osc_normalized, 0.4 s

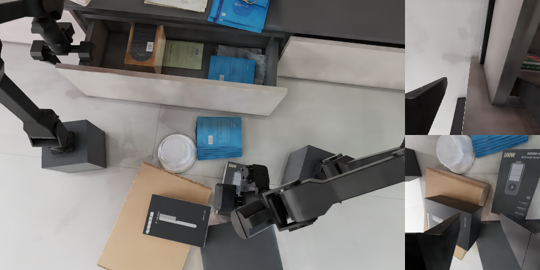R -102 -124 251, 6 43 -90, 3 -90 -43, 49. L 266 439 173, -14 1 -99, 11 -99 -2, 85. Camera -114 -33 970, 23 2 -97, 11 -99 1

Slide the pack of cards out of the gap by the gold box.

[0.000, 0.000, 0.000, 0.000, 0.000, 0.000, -0.17, 0.003, -0.001, -0.063, 0.000, 0.000, 0.000, -0.99]
